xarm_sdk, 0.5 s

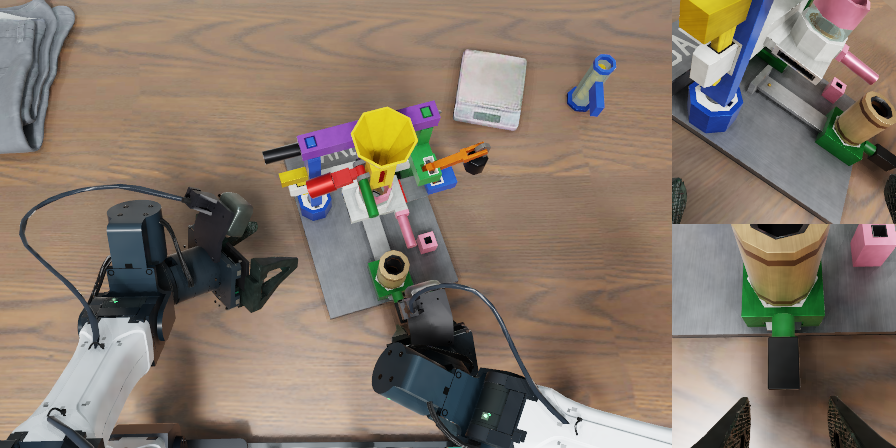R 172 -66 63, 62 18 -76, 28 -96 0, 36. L 270 124 119, 44 -77 -46, -66 -62 42, 90. Camera 22 38 925, 33 0 -95, 0 -100 0
right.set_servo_cartesian([172.3, -66.0, 62.5, 179.7, -40.3, 16.1])
right.set_gripper_position(341)
left.set_servo_cartesian([270.2, 123.7, 118.8, 137.9, -51.8, -11.3])
left.set_gripper_position(839)

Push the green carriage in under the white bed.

right.set_servo_cartesian([182.1, -61.8, 50.7, 179.9, -40.4, 16.4])
right.set_gripper_position(333)
left.set_gripper_position(849)
